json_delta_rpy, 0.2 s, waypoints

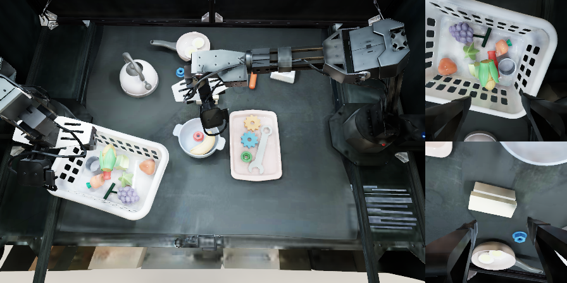R 76 15 106, 24 -1 -97, -28 96 -8, 50. L -113 302 186, 0 0 -100, 3 100 0, 62. Camera -318 -13 784, 35 0 -94, 2 -100 0

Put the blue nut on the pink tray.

{"right": {"position": {"x": 33.5, "y": 21.1, "z": 9.8}, "rotation": {"roll": 2.0, "pitch": -1.8, "yaw": -2.8}, "grip": 0.81}, "left": {"position": {"x": 0.0, "y": 0.1, "z": -0.3}, "rotation": {"roll": 0.0, "pitch": -0.1, "yaw": 0.0}, "grip": 0.99}}
